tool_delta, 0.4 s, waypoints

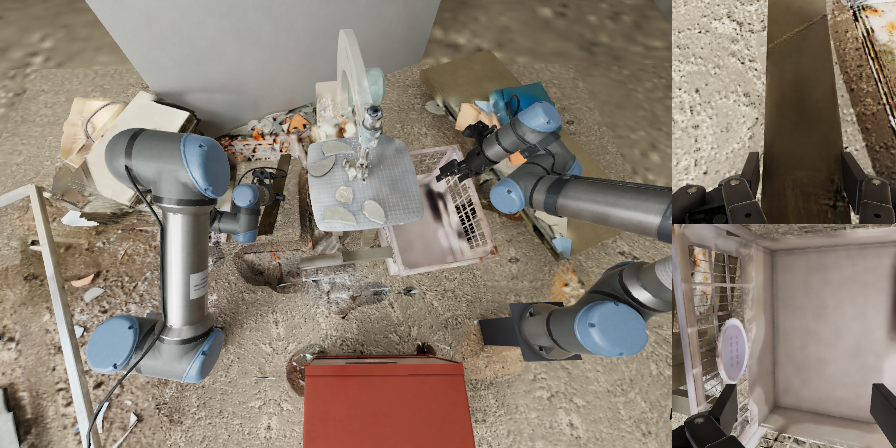R 370 760 470, -34 94 4, 93 33 19, 87. L -257 1029 553, 8 88 47, 99 -2 -14, 56. Camera 1143, 1 92 38, 100 -1 0

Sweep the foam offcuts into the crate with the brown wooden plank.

R500500500500500500499 L534541368510494480460
